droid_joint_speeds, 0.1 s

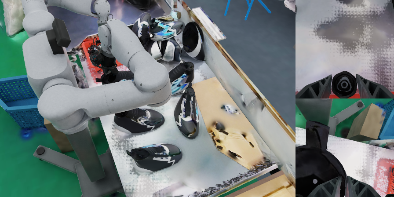R joints 11 -75 -5 -114 18 -6 73, 192 93 266, -21 17 -96, -19 96 21, 6. L joints -1 2 24 -103 -26 -3 -66, 283 316 144, -2 -50 -86, -100 3 0, 28. Camera 67 -703 1146, 23 54 -81, 92 -38 0

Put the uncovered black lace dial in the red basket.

[0.00, 0.00, 0.00, 0.00, 0.00, 0.00, 0.00, 1.00, 0.06, -0.10, 0.06, 0.34, 0.00, -0.30, 0.03, 1.00]
